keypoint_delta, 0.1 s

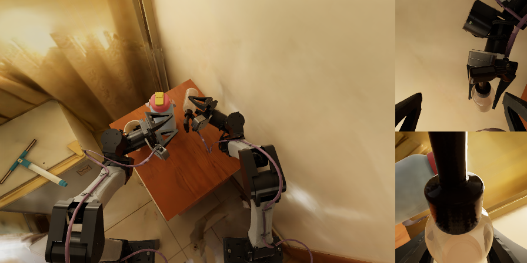R -19 721 419, -88 -17 45, 32 -90 30, 48. L -75 664 308, 90 -5 43, 12 98 -13, 86. Camera 927, 1 92 39, 100 -2 0

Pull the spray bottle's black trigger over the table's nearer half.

R499499502518457517491534491 L500522503497508495498521519
